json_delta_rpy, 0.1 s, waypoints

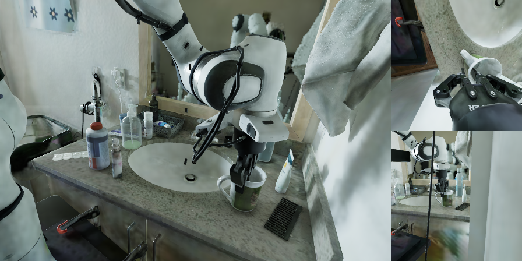R 393 -280 91, 7 -4 -100, 100 -5 8, 28. Camera -48 -370 409, 81 45 -39, 52 -85 10

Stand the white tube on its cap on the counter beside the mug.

{"arm": {"position": {"x": -3.3, "y": 5.4, "z": -1.7}, "rotation": {"roll": 0.2, "pitch": 0.4, "yaw": -0.2}, "grip": 0.32}}
